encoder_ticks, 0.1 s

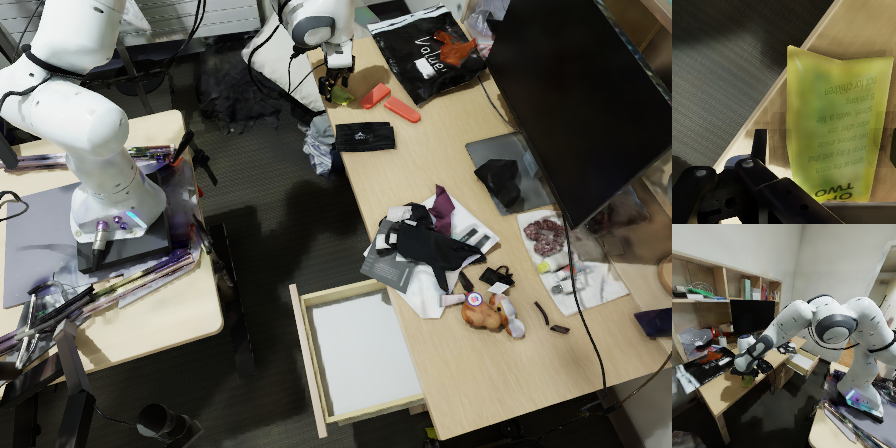R joints 47 56 -24 -94 32 141 64, 602 277 21, -1 -1 -100, 83 55 -2, 74. Camera 308 -645 1024, 14 43 -89, 95 -30 0
2585,2681,1770,983,2413,3655,2776,74

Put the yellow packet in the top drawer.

2577,2708,1780,999,2422,3677,2775,75
